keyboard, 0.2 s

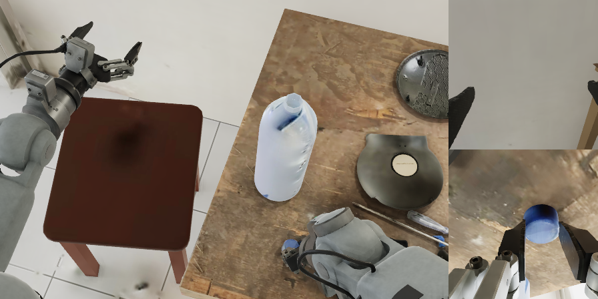R 125 1093 301, -19 94 30, -85 -1 -52, 31. L -203 959 685, 42 23 88, 90 0 -43, 100. Camera 1112, 0 91 42, 100 0 0

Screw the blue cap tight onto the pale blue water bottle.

R> a4 r29 w16 k1 q5 l2 x31
